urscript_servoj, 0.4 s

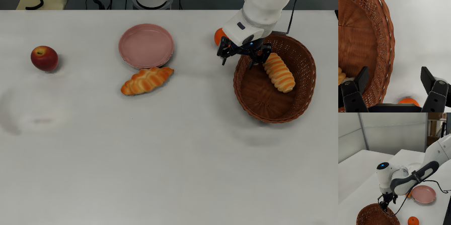R joints 25 14 7 -109 -3 122 41, 520 320 100, 0 0 -100, -13 -99 0, 78. Camera 997 120 751, -42 0 -91, -6 100 3
servoj([0.4371, 0.2452, 0.1223, -1.8972, -0.0496, 2.1256, 0.7169])
rq_move(31)

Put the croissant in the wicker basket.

servoj([0.3726, 0.1409, 0.0608, -2.0287, -0.0161, 2.1583, 0.7860])
rq_move(1)
